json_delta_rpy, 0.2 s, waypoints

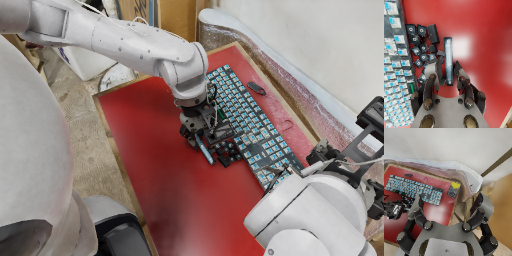R 485 -229 287, 82 12 -56, 15 -99 2, 121. L 378 51 13, -3 -43 -90, -100 8 0, 25. Camera 166 -239 713, 27 43 -86, 85 -53 0

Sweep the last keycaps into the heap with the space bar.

{"left": {"rotation": {"roll": -0.1, "pitch": 0.0, "yaw": -0.1}, "grip": 0.27}}
